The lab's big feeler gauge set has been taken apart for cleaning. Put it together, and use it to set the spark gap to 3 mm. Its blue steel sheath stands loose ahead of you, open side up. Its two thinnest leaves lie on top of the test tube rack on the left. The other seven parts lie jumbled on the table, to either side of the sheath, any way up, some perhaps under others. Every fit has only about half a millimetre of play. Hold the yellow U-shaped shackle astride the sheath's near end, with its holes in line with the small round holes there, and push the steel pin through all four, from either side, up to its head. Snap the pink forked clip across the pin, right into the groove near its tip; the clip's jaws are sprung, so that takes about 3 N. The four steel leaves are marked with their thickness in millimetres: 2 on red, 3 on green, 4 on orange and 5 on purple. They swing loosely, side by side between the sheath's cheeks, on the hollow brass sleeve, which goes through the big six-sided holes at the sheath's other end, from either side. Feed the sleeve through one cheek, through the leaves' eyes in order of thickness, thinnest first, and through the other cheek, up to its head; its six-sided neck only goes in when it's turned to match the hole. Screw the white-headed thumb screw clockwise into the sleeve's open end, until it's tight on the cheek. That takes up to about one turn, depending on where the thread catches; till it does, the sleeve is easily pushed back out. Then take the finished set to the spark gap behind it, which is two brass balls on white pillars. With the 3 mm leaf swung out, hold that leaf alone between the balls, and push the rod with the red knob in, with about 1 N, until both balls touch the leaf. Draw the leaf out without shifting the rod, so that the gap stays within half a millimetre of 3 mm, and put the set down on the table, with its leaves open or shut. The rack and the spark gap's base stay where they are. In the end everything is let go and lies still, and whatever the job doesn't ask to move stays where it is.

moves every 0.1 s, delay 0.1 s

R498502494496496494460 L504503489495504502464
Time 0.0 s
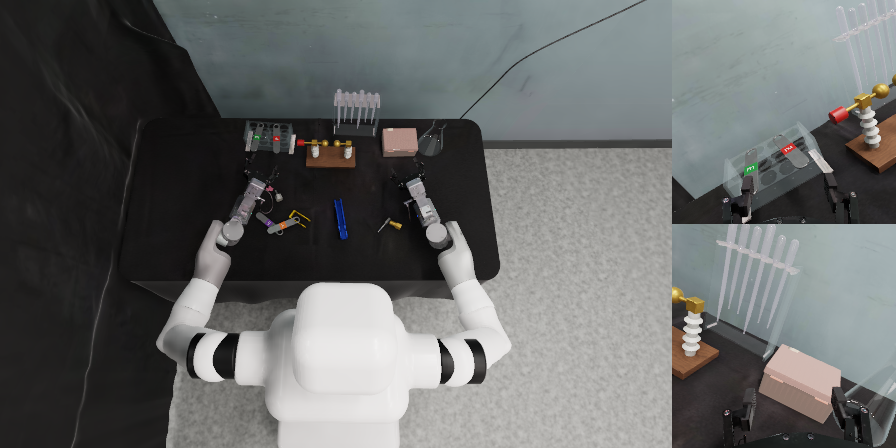C571 R559786400469509595589468532071e602761263 L448784401530507595588535469070e406759264

R495504489493493487460 L508507478490509504464
R495503486493492485460 L509507472488511505475
R493503486492491485478 L508506471488511505492
R494502486492490485490 L509506470488512505500
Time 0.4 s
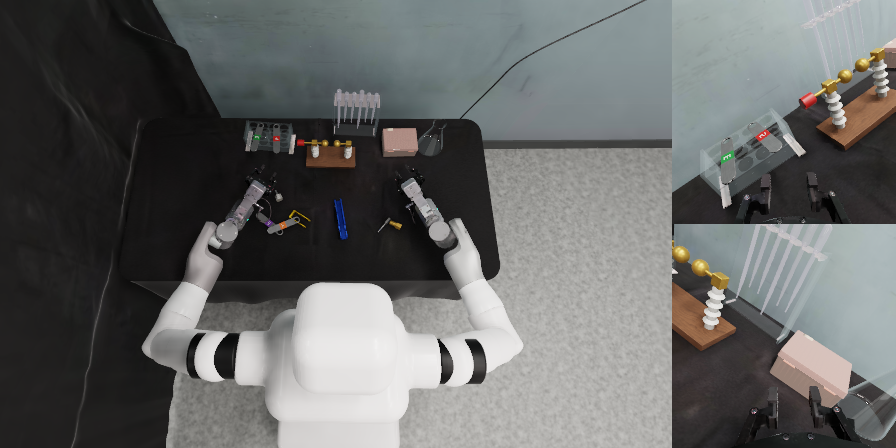C571 R557789395462527589577456546022e609756263 L452787391543524587581533451035e398754260

R494500487493490486500 L509507470488512506500
R494502487493489486500 L509507470488512506500
R494502486493488486500 L510507470488512505500
R495502487493488487500 L510508470488512505500
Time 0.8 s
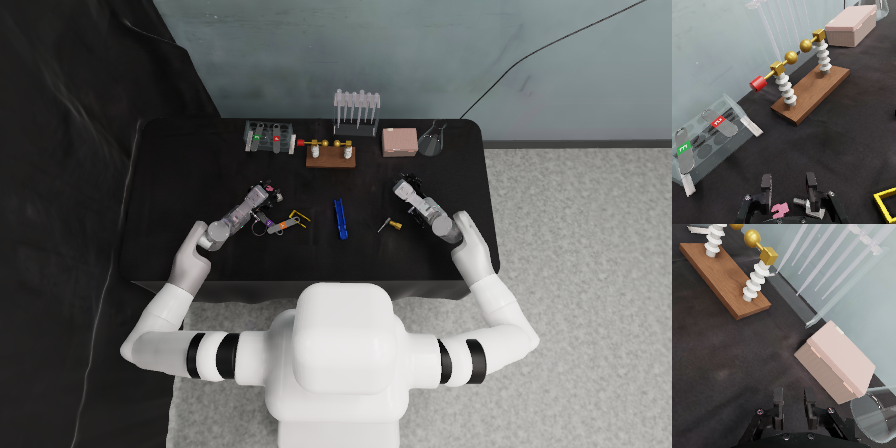C571 R555790390457543579561449561020e614750265 L455790380553541574569529434034e391747259

R495502487493488487500 L510507470488512505500
R495502487493488487500 L509506471488512505500
R495502488493488488500 L509506471488512505500
R495502488493487488500 L510506472488512504500
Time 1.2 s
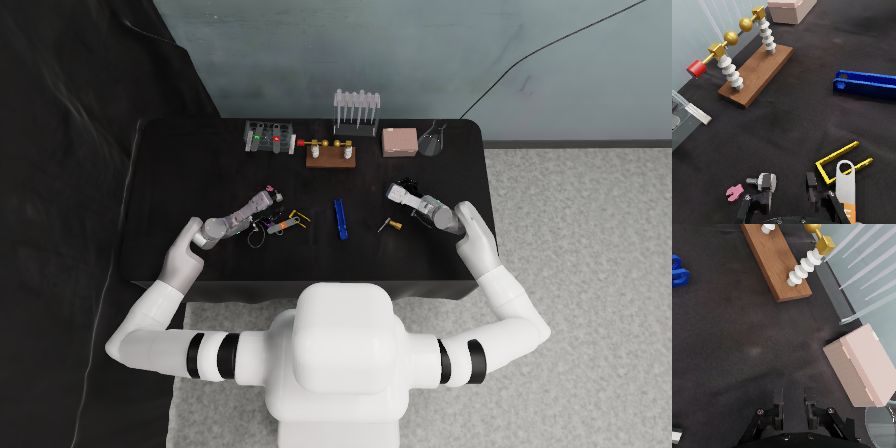C571 R552792383453560565539448576020e618744270 L459794367561557555555520419034e386741260

R496502488494487488500 L510506472488512504500
R497502488494487489500 L507512479491510503500
R496503487493486490500 L505519485494507503500
R496502488493485491500 L503514492497503501500
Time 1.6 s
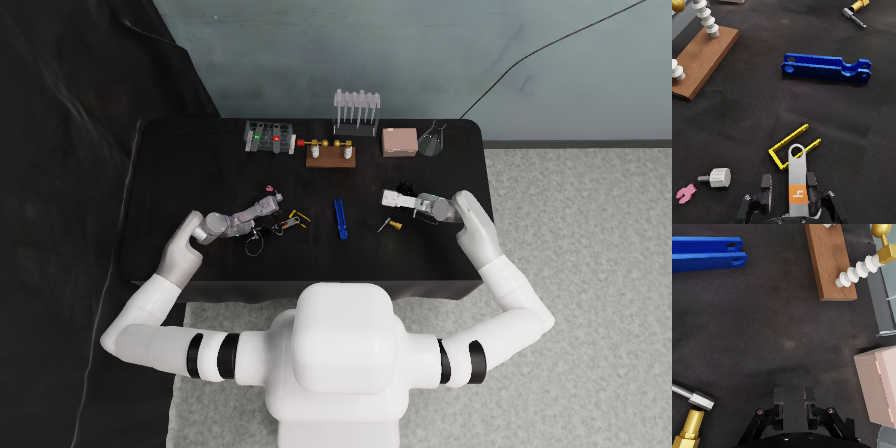C571 R550794377453574548514453587020e618739276 L463798357565567536540510409034e385738263

R495503489493485491500 L502504498
R495503489493485491500
R494502488493485492500
R494502489493485493500
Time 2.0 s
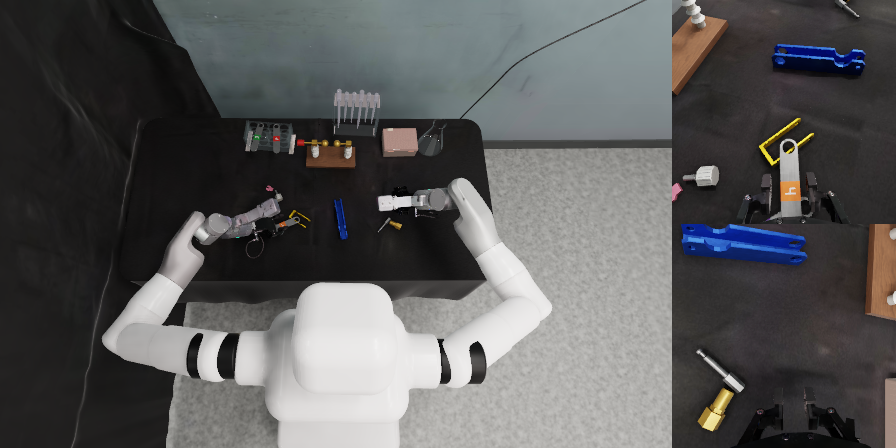C571 R548795371454584528489463592020e616737283 L463801356565568534539508408034e385739263

R494503489493484494500
R495503488493484494500
R495503488493484494500e491485522
R494503488493484495500e491483523
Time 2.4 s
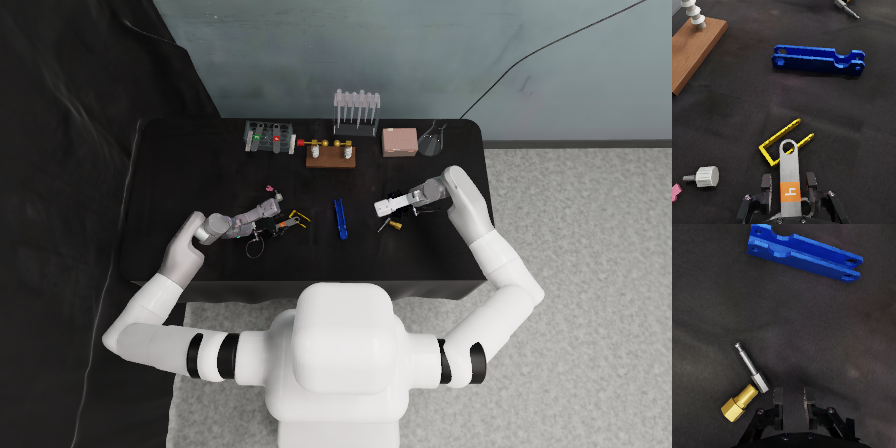C571 R546797365458590508464475590020e612735290 L463800356565568533539508408034e385739263

R497503488492484494500
R495503488492484496500
R493503488492484497500
R496504488491484497500e485466528
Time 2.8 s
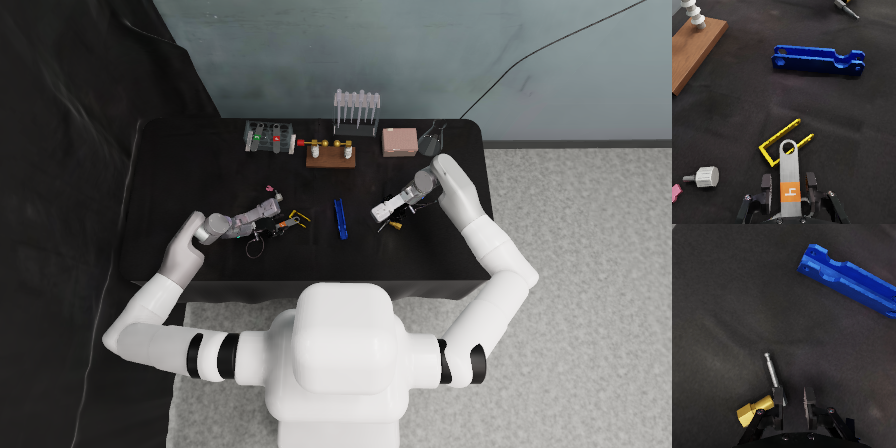C571 R543799359463592488442488581020e607729299 L463800356565568533539508408034e385739263

R499503490492485497500
R502502496496490497500
R501505497498494497500
R500507497498496498500
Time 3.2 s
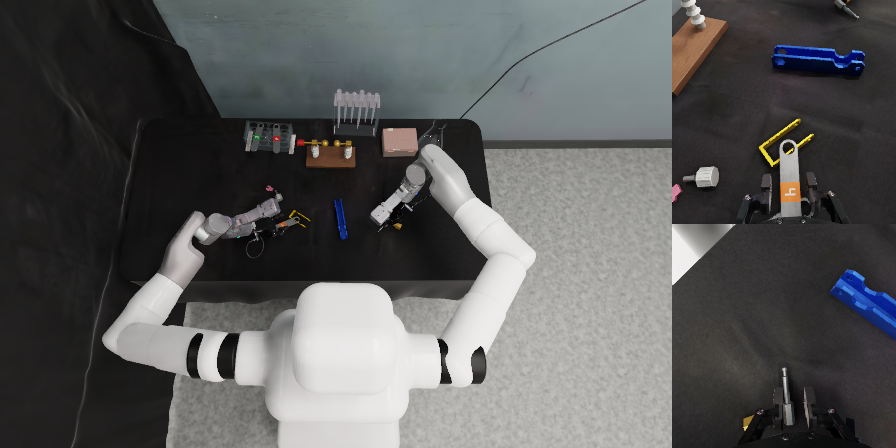C571 R542800355469591473428496570020e602719307 L463800356565568533539508408034e385739263

R499507497498497499500e492490507
R500506498498497499500e492489507
R501506499499497499500
R500507499499497500500
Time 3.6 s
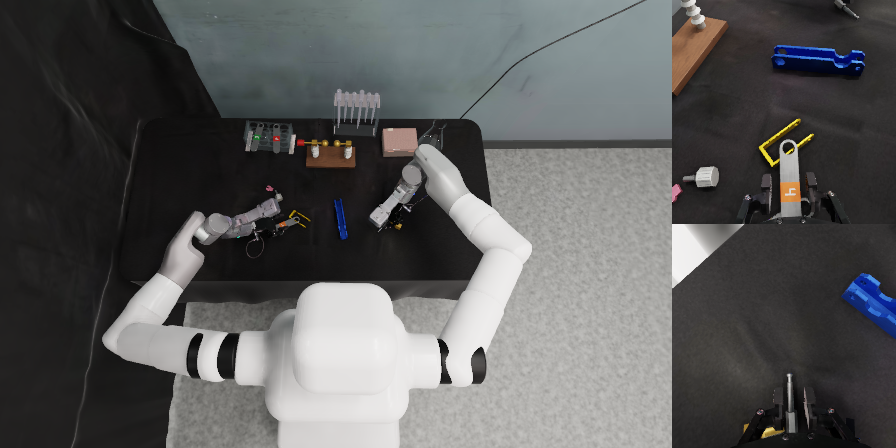C571 R542803354472591469425499566020e599717310 L463800356565568533539508408034e385739263

R499504499
R500502499e497494503
Re498493503
hold
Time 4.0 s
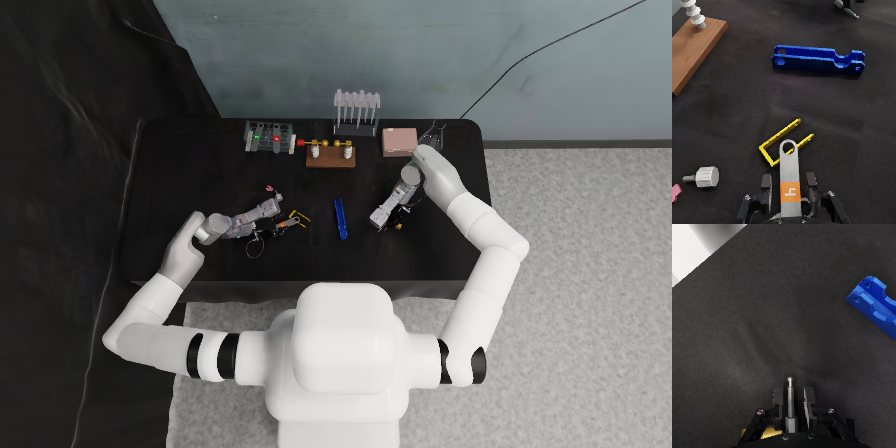C571 R542804353472590467424500565020e597716311 L463800356565568533539508408034e385739263

hold
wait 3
R500505500 L500505500
R501508500 L500509500
R502509499 L500511500500500501500
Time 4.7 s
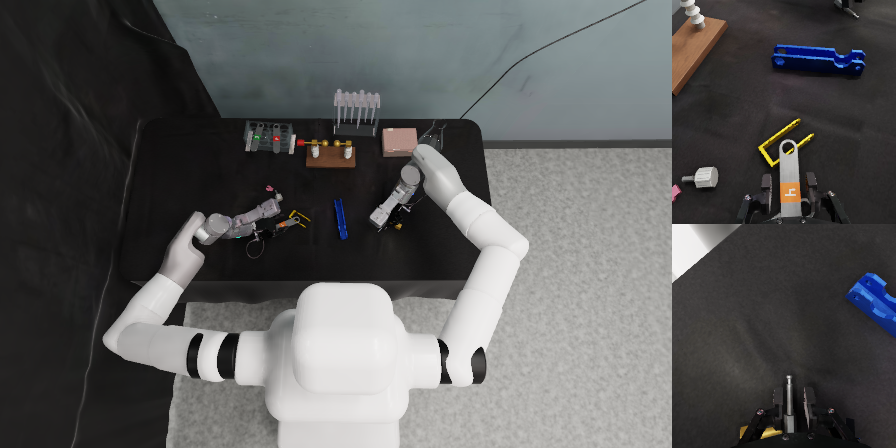C571 R542805354472590468424499565020e597715312 L463801356565568533538508408034e386740263

R502507499e494490505 L500508500
R501507499e492488507 L500507500
R504506501 L499507500
R502506501 L499508500
